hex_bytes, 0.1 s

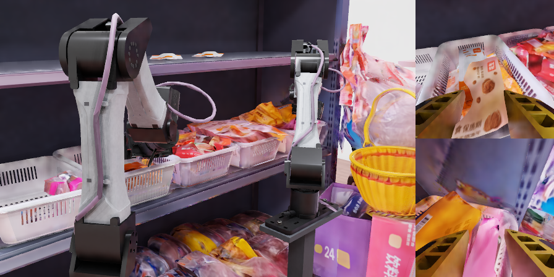R 368 270 1464, 33 37 87, 91 12 -39, 46. L -169 267 963, -45 37 81, 88 4 47, 51. Camera 412, 0 25 97, 100 0 0

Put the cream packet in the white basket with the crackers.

7FF8057FD7F97F57FF8537CD6537D67EF80380B7D7
